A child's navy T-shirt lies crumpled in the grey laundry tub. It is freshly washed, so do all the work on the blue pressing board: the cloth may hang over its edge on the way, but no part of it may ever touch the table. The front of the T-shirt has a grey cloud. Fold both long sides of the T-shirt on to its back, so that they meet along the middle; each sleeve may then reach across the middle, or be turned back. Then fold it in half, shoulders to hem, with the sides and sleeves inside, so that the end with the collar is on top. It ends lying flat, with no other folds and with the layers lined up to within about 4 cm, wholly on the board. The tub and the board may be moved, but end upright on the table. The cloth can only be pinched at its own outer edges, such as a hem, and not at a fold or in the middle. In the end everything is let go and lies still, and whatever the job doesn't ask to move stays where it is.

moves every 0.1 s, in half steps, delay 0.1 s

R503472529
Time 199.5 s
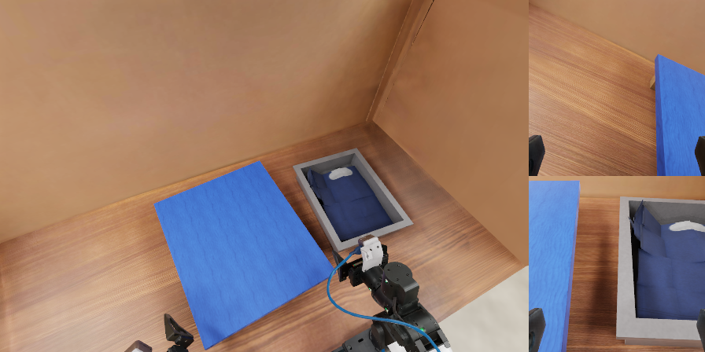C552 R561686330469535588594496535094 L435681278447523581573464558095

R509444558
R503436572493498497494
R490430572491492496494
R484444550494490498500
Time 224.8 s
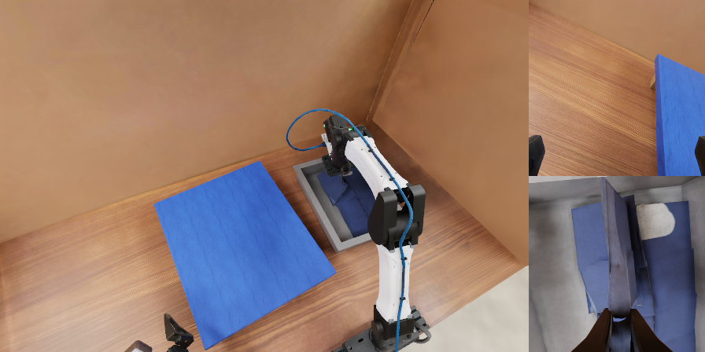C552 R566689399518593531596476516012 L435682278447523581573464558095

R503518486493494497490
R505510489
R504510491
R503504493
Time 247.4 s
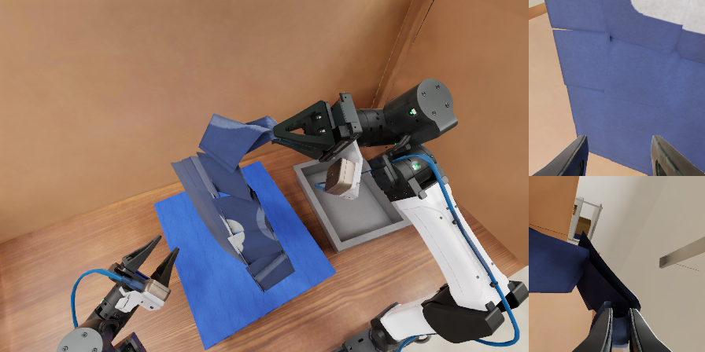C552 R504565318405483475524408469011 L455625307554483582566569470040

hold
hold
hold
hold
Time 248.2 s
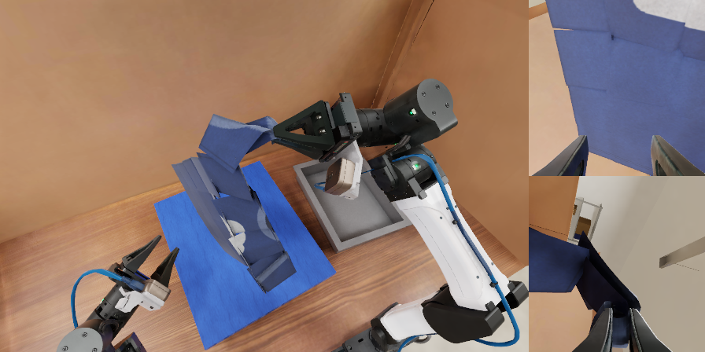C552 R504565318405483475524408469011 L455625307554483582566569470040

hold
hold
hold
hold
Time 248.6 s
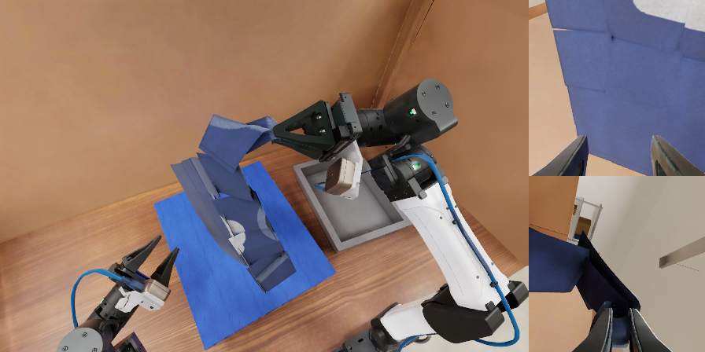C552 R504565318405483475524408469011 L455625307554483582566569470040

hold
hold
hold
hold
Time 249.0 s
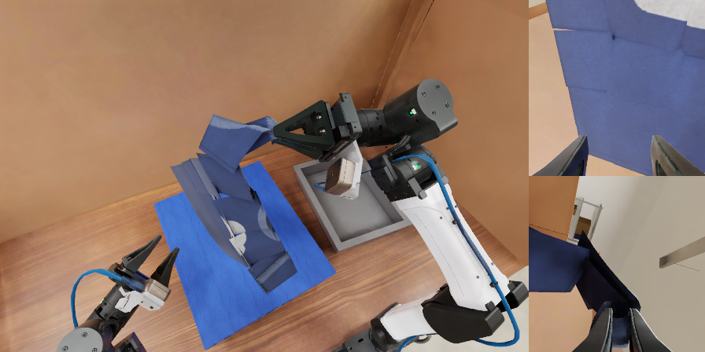C552 R504565318405483475524408469011 L455625307554483582566569470040

hold
hold
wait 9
L489500528494504504500
L477500556488508508500
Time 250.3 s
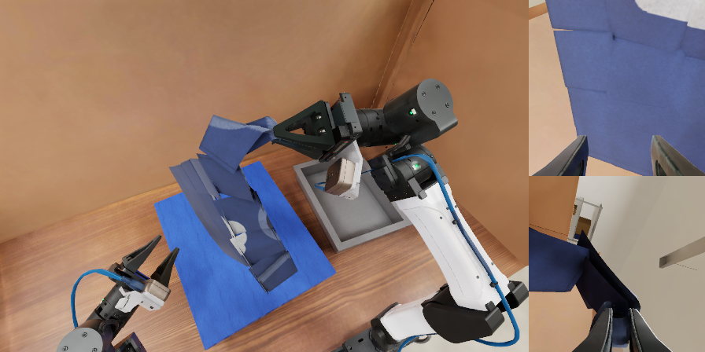C552 R504565318405483475524408469011 L455625307554483582566568470040

L472502573486512514500
L489502547495512517500
L499500545499514523495
L500500554497518523495
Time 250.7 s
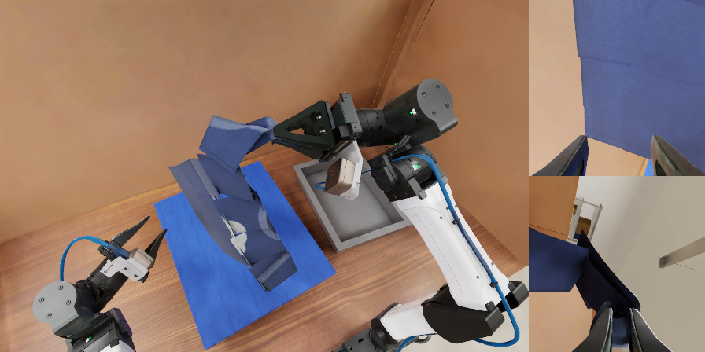C552 R504565318405483475524408469011 L447626318555493583567563462039

L491498570496520526500
L500502548502516522500
L500496548506518526500
L500496554499522523500
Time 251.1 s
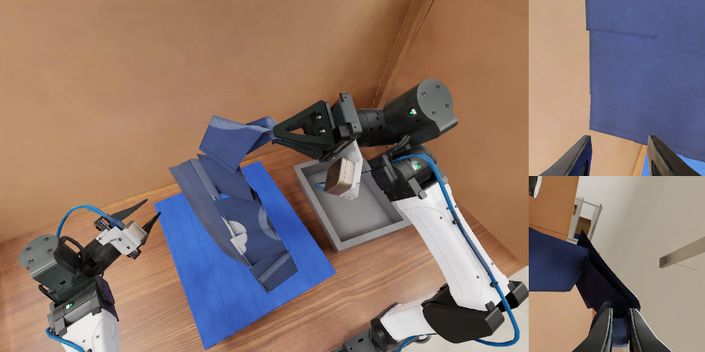C552 R504565318405483475524408470011 L442627328558503581562562453036

L492496566498522525500
L498498551509520525500
L504496543514520525494
L509494536508520518494
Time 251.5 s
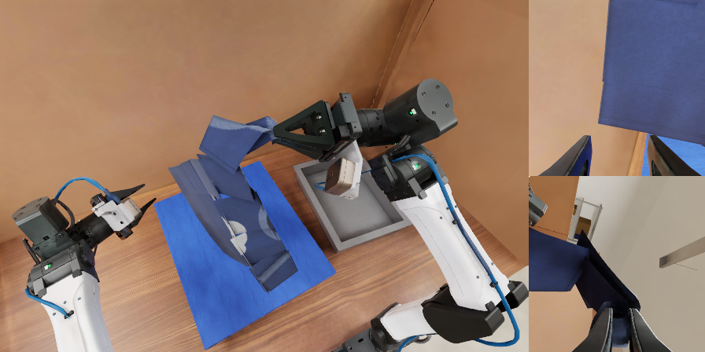C552 R504565318405483475524408470011 L438627338562513577556561444034

L508494538507520516500
L507500535507518514500
L510502528508516512500
L512502522507514509500
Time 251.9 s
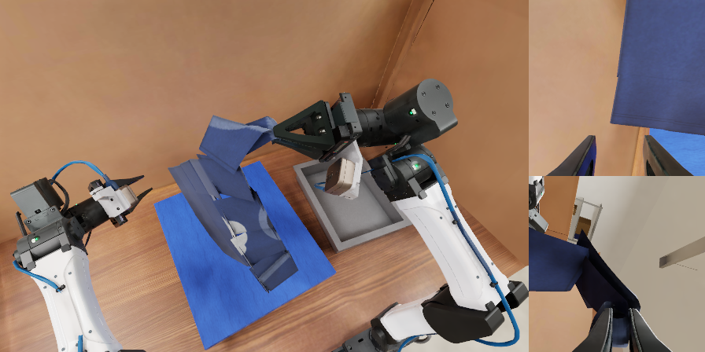C552 R504565318405483475524408470011 L436626343565518574550563440030

L514500519506514507500
L514502519505514504500
L513504521503512503500
L515506521501512503500
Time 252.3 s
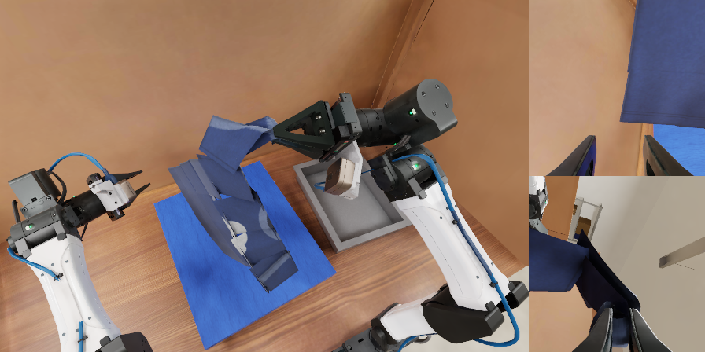C552 R504565318405483475524408470011 L434626346566521572546565439030

L517504516502512501500
L520504510504510500500
L521506507504510500500
L523506503502510496500
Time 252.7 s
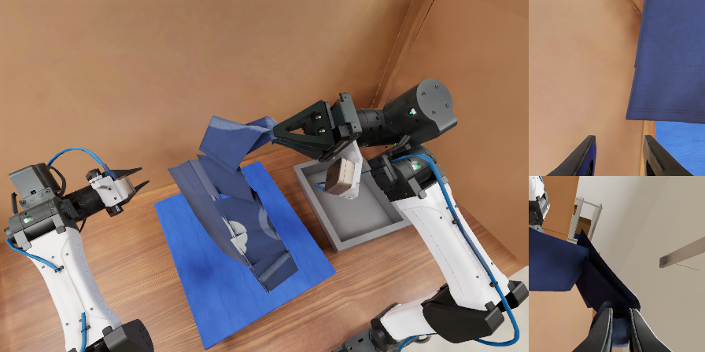C552 R504565318405483475524408470011 L433626348567522571544565438030

L523506501500510496500
L523506501500510496500
L518504503502508496500
L513502501502506496500
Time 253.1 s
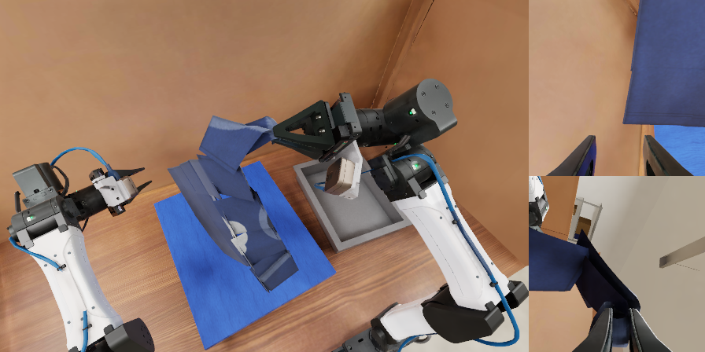C552 R504565318405483475524408470011 L435627348568522570543565438030

L506500500
hold
hold
hold
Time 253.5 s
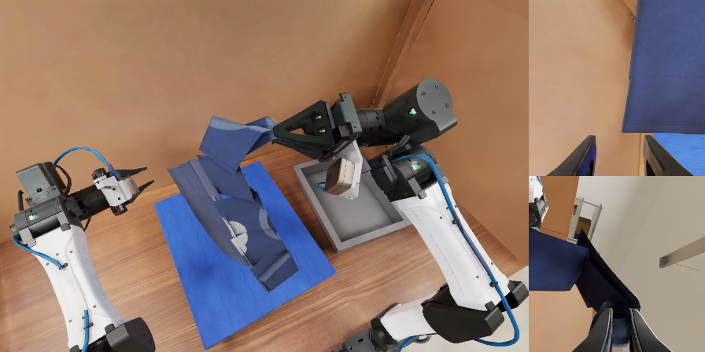C552 R504565318405483475524408470011 L436626348570521569542566437030

L499504502
L499504502
L499504502
hold
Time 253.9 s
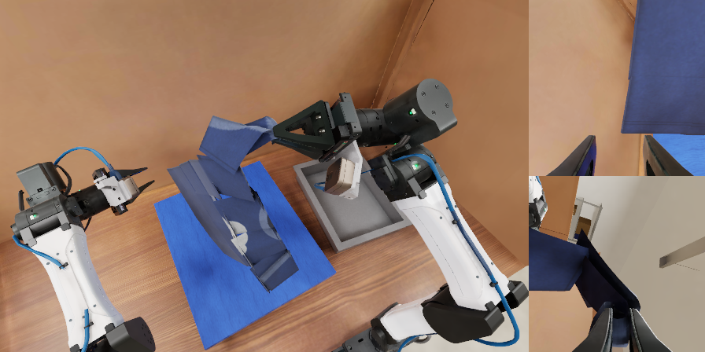C552 R504565318405483475524408470011 L436626349570521568542565437030

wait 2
L515508506504504502500
L529514514507508505500
L544516514505512504492
L546500508510512506492
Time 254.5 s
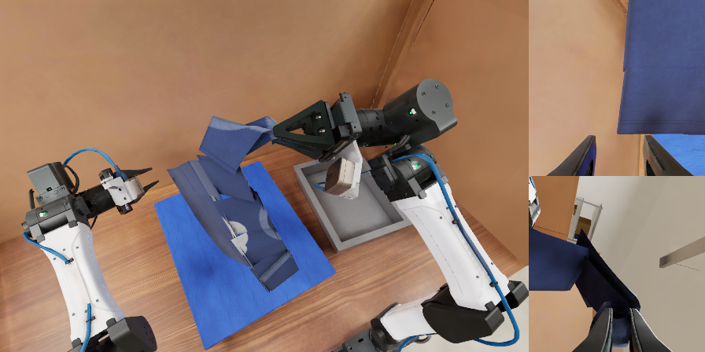C552 R504565318405483475524408470011 L438630351572520567540566437028

L533496503510508506500
L525494502506504502500
L522480498506500502500
L522474494
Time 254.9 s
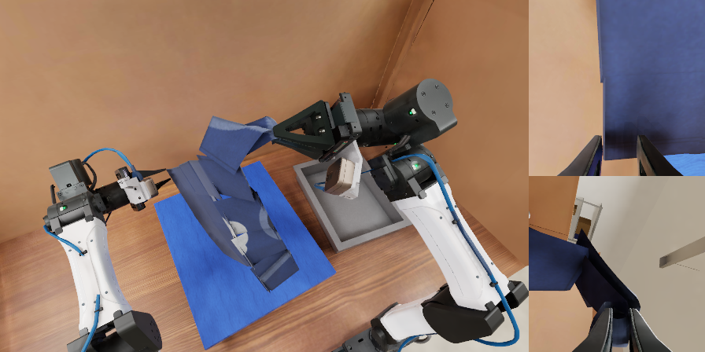C552 R504565318405483475524408470011 L443634355575519564535569437023

L522468489
L520462489
L519462491
L517464490
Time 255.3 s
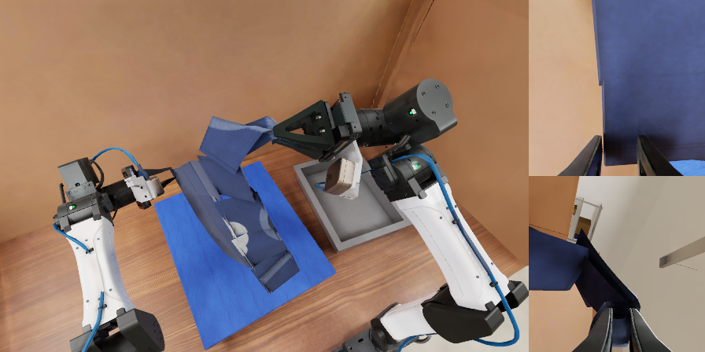C552 R504565318405483475524408470011 L446635357576519563535570437023

L515466491
L513468490
L509468489501496503495
L508468486501496503495
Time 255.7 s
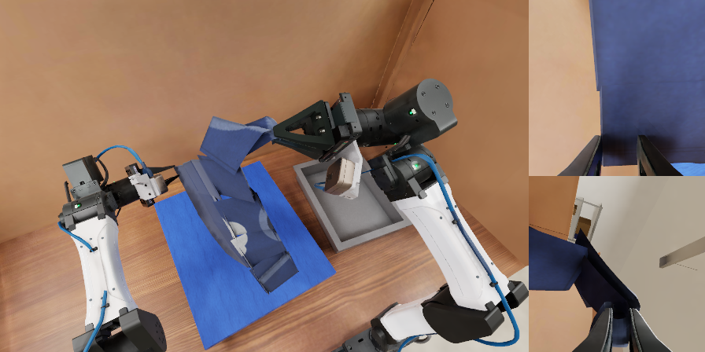C552 R504565318405483475524408470011 L448635358576519563535569437022

L506466485
L504466484
L504466484
L504466484
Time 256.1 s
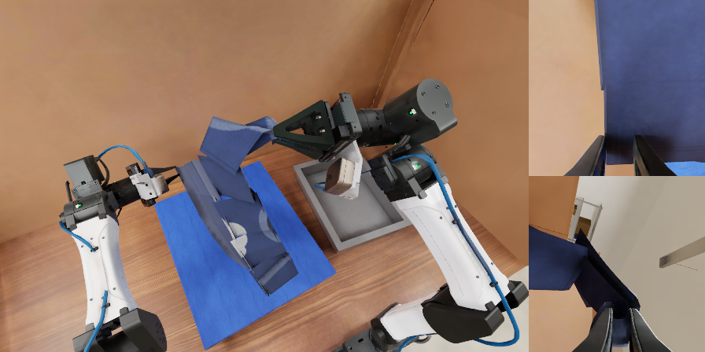C552 R504565318405483475524408470011 L448635358576519563535569437019

L506468485501496503495
L505478489502498501495
L502492496
L499506502
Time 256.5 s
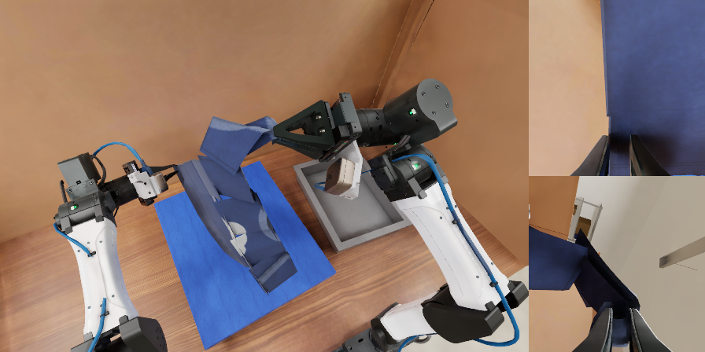C552 R504565318405483475524408470011 L449630356574519564535571439014

L498512506
L498510506
L498508504500500500486
L498508504500500500486
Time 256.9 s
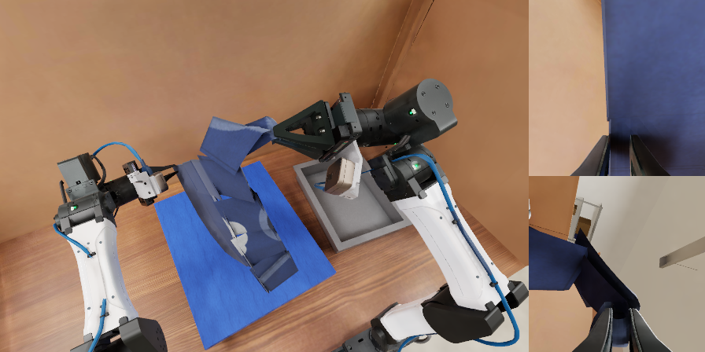C552 R504565318405483475524408470011 L449630356574519564535571439013

L499506502498500499489
L499502502500500500489
L499500502500500500489
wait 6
R498502527497512501490 L480490511503486508490
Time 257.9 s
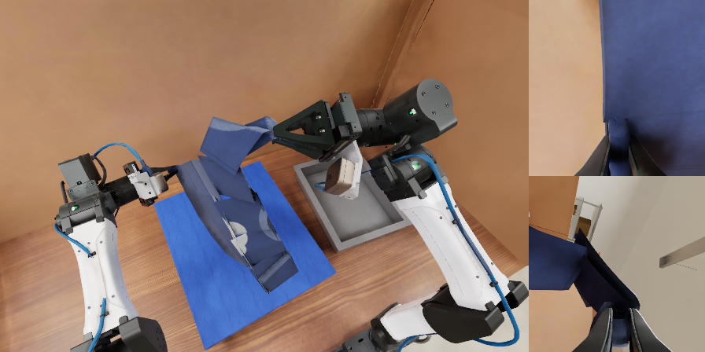C552 R504565318405483475524408470011 L449631356574519564535570438011

R496502557495524502490 L461480521509474515490
R494502582496534505490 L445472523509462519490
R494502599495542507490 L439468518508456518490
R494502604495546507490 L435458512509452521490
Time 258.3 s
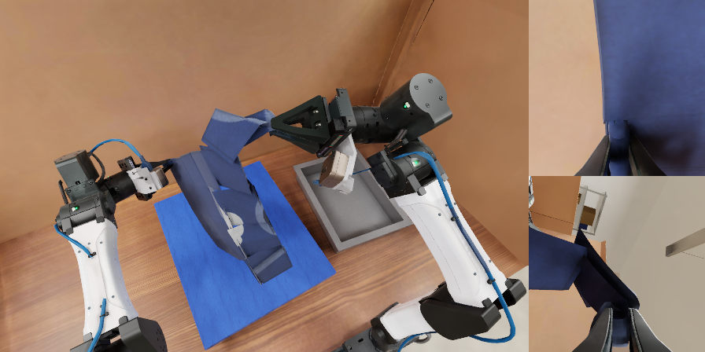C552 R503567325403483484521407471011 L444629361566520573536577447011

R497500602495546507490 L433452511511452522490
R499498601497548507490 L433452509512450522490
R501502602497548507490 L432452509512450522490
R502506605496548505490 L433452505512448522490
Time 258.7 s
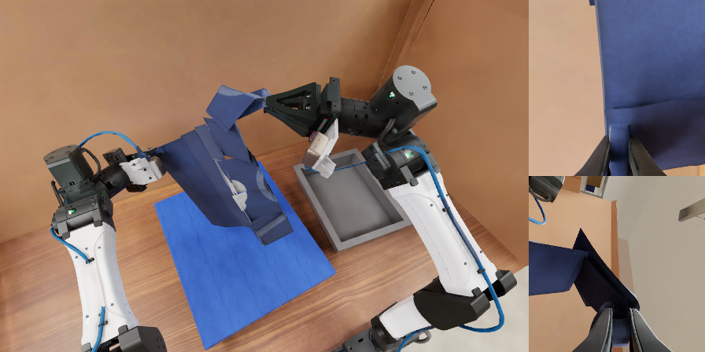C552 R502568338402482502517406471011 L437624365549521585536583458011

R502508607496548505490 L434450503512448522490
R504508606496548505490 L436448502514448523490
R505510604495548507490 L443446502514448523490
R506514602493548506490 L454448503514450525490
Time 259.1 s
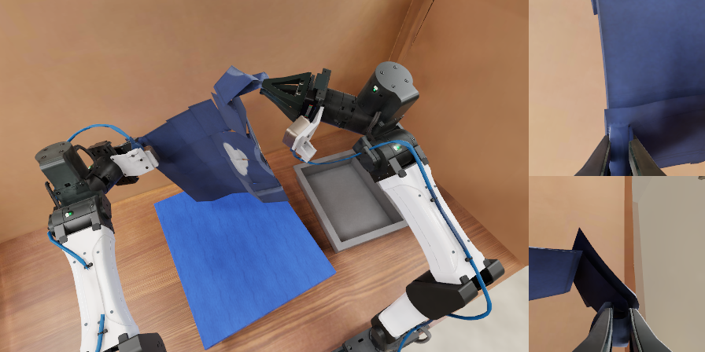C552 R501570355406481527511405471011 L427617368522518596534591475011

R504516601493548506490 L458448502514448525490
R506516602495548507490 L460444499515448528490
R504520597494546504490 L460440497516448528490
R501522593494546504490 L461440495516446528490
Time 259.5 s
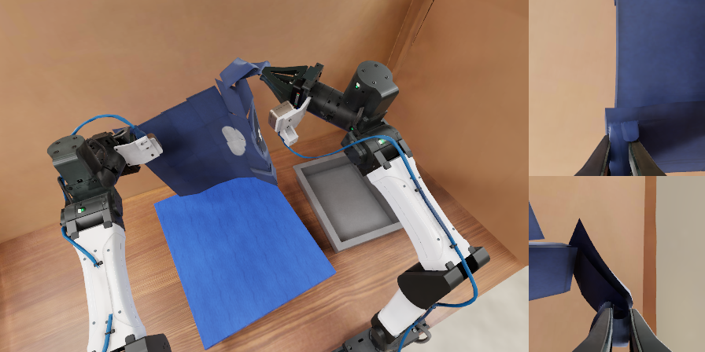C552 R501575371415482549505404473011 L423612371499513599528595487011

R501520591495546507490 L462440493516446530490
R503524592495546507490 L467444497516446530490
R505524593495546507490 L468446500516446530490
R506514563496532505490 L471460497511458522490
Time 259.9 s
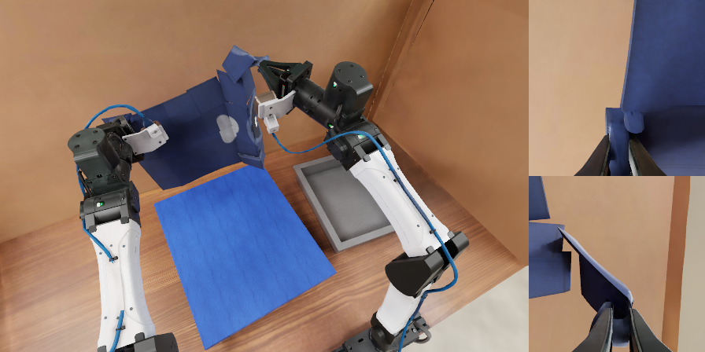C552 R501580385428483567501403476011 L421605374476503597516599501011

R506512554498530504490 L471470501509460519490
R504506547498528504490 L469476507508462518490
R502508548498528504490 L476482512508462518490
R498512536498520504490 L480488507505472515490
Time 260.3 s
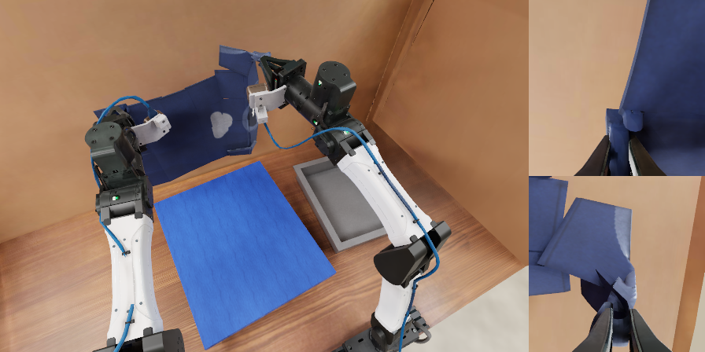C552 R501582395439484578498402478011 L420600375460495592507599509011

R500516532497516503490 L480488502504474512490
R499512528497514503490 L479480498505476513490
R498506525498514504490 L483476499506478511490
R495508522499512502490 L487482499504480510490
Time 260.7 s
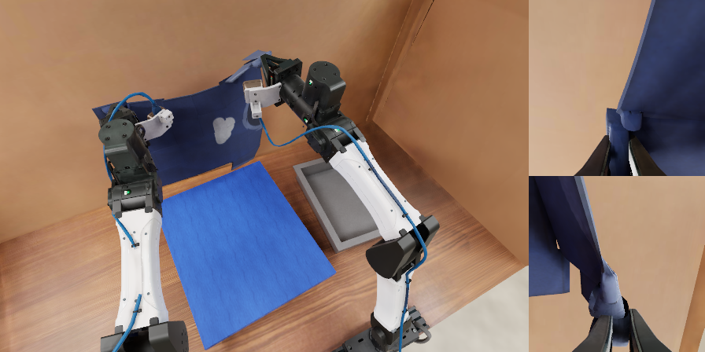C552 R502585401446484583497402480011 L419599377452491587501599511011

R494510519497510501490 L487486501504482510490
R495510517497508501490 L487488501504484510490
R495508517499508502490 L488488502503484510490
R493508517499508502490 L489486500503484508490
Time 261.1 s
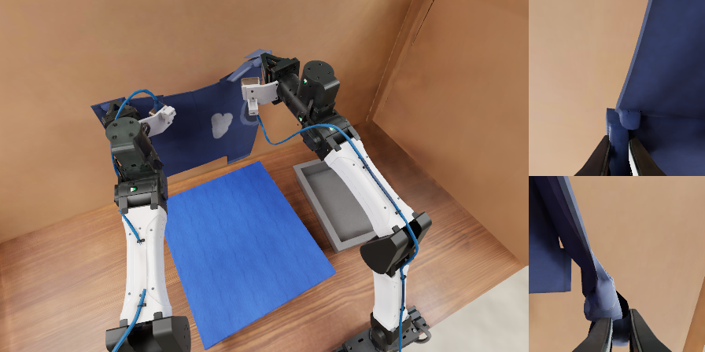C552 R502586404451485586496402481011 L418598378447488584497599513011

R493508512499506502490 L490486498503486508490
R493506506 L491486496504490506490
R495504502 L489488495502492505490
R494502500 L489488495503494503490
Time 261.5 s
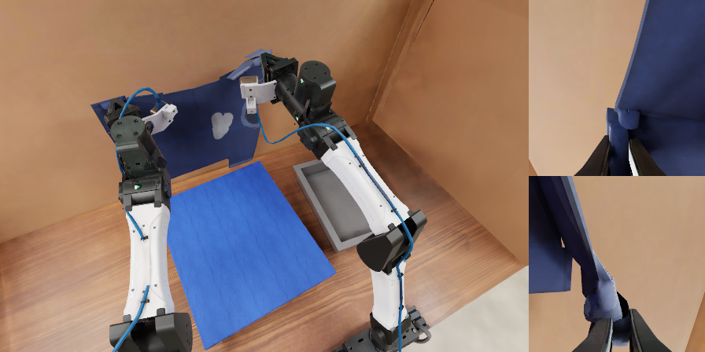C552 R502587406454485587496402481011 L418598378444486582494599513011

R494502500 L491490496503494503490
R494502500 L490492498501494503490
R495502502 L492494499501494503490
R497502503 L494496498
